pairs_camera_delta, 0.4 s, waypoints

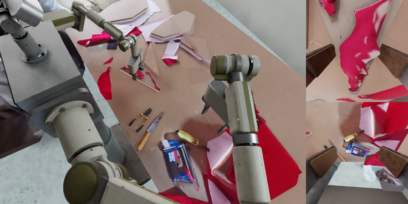R 228 69 684, -1 51 86, 54 73 -43, 84. L -107 -193 1229, 0 50 87, -37 81 -46, 84. Camera 983, 0 -50 -86

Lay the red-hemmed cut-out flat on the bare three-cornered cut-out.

R: rotation rx=+0.0 ry=+0.0 rz=+0.1 | L: position x=+1 y=+2 z=-1 rotation rx=-0.2 ry=+0.6 rz=-0.1 grip=-57
